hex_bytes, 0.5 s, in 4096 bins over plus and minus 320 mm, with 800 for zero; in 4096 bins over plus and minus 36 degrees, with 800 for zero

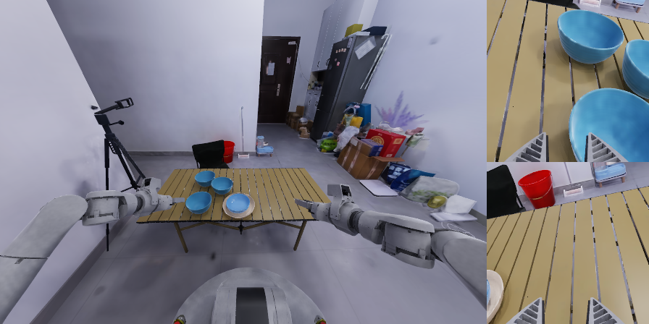R 262 459 434, -22 55 80, 96 25 9, 38. L -325 519 498, 16 68 71, 98 -21 -2, 33. Base. Camera 629, 0 50 86, 100 0 0

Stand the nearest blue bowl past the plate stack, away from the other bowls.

7FF8007FD800800800ABE7D680C8968017EE7F7C5E800800800
